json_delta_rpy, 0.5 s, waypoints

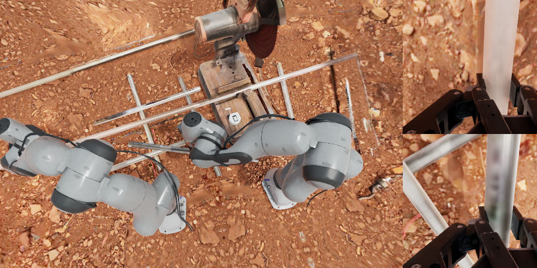R 216 122 160, -13 4 -99, -94 31 14, 28. L 360 809 164, -1 5 -100, 99 16 0, 28. Camera -36 133 1264, 29 -6 -96, -19 -98 0

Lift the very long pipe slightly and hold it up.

{"right": {"position": {"x": 0.4, "y": 2.0, "z": -6.0}, "rotation": {"roll": 0.2, "pitch": 0.5, "yaw": -0.5}, "grip": 0.00}, "left": {"position": {"x": 0.1, "y": 0.0, "z": -0.5}, "rotation": {"roll": 0.0, "pitch": -0.1, "yaw": 0.1}, "grip": 0.00}}
